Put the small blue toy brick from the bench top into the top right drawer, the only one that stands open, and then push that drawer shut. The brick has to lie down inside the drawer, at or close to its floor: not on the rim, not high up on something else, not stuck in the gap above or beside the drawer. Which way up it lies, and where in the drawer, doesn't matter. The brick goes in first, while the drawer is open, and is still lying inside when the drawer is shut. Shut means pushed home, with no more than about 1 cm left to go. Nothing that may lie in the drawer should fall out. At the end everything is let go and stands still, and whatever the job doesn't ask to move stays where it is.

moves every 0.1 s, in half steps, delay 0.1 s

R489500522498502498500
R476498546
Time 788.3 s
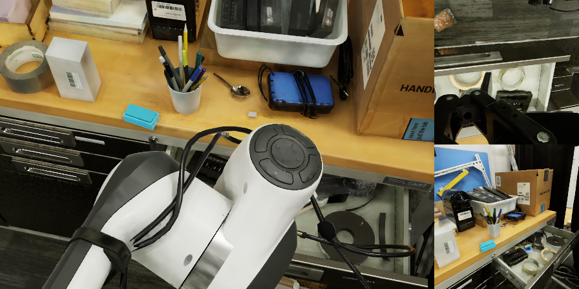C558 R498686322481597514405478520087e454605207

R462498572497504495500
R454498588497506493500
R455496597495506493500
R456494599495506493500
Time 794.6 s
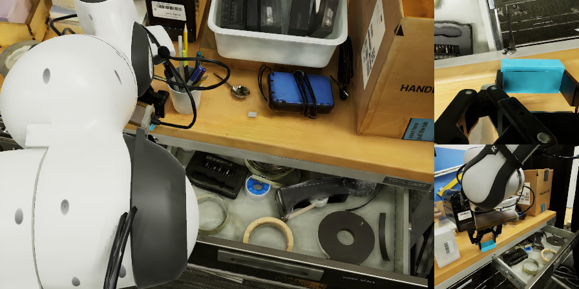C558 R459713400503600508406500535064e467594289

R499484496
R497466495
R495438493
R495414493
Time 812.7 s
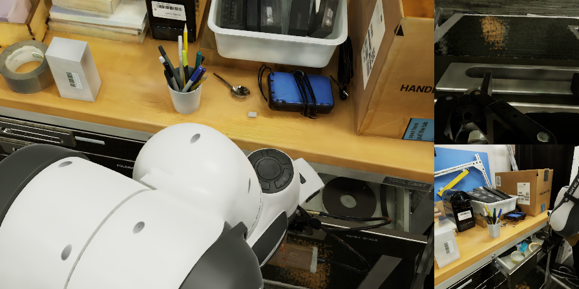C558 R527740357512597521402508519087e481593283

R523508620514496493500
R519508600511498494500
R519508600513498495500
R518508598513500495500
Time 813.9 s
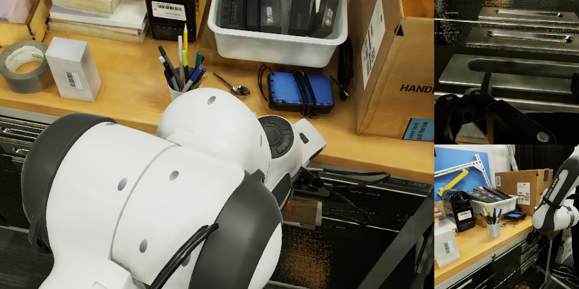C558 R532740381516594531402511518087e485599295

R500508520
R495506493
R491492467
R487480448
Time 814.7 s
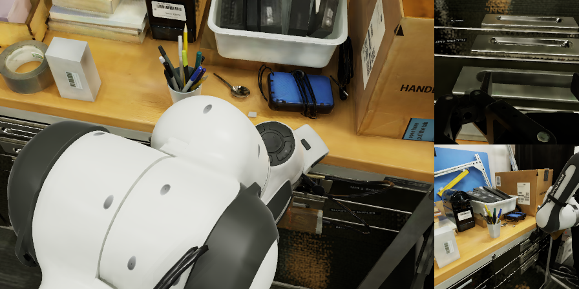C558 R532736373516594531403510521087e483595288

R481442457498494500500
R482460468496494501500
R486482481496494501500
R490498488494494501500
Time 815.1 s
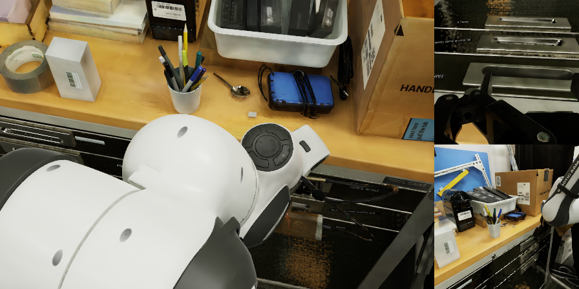C558 R530728369517593532403510521087e479592281

R493506492494494501500
R495506495494494501500
R499504496
hold
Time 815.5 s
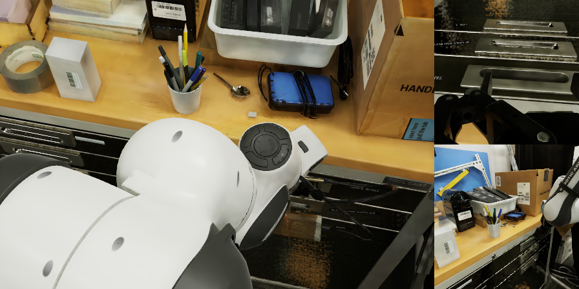C558 R529729368515594530402510519087e478591279

hold
R503498503
R503498503
R503498505
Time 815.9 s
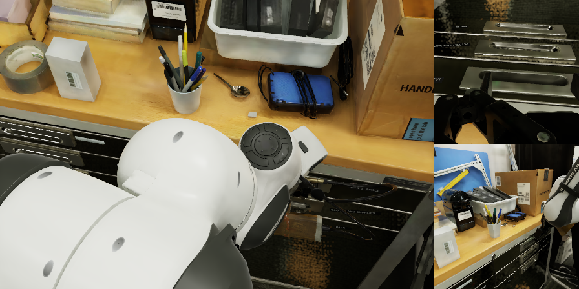C558 R529729368515594530402510519087e478591279

R503498505
R501498504
R502500502
hold
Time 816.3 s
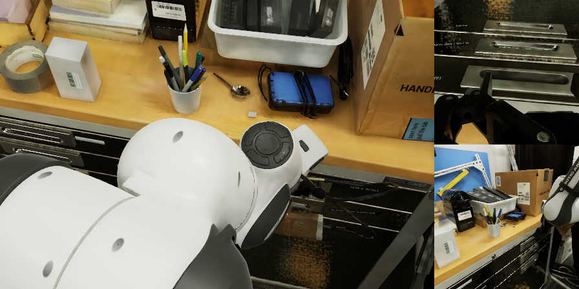C558 R529728368515594530402510518087e478591279

hold
hold
hold
hold
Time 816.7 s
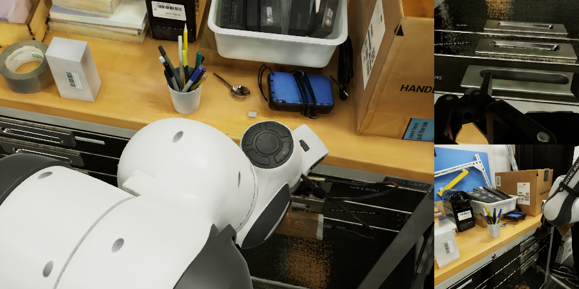C558 R529728368515594530402510518087e478591279

hold
hold
hold
hold
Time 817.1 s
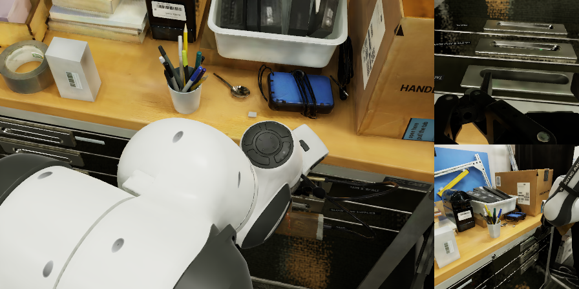C558 R529728368515594530402510518087e478591279

hold
hold
hold
hold
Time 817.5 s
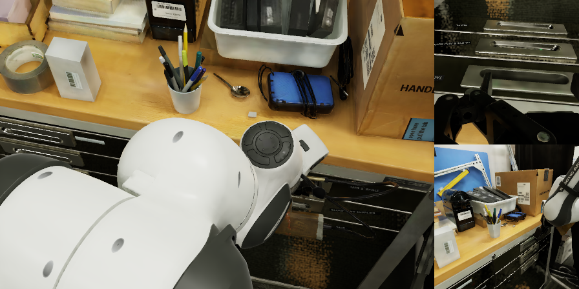C558 R529728368515594530402510518087e478591279

done
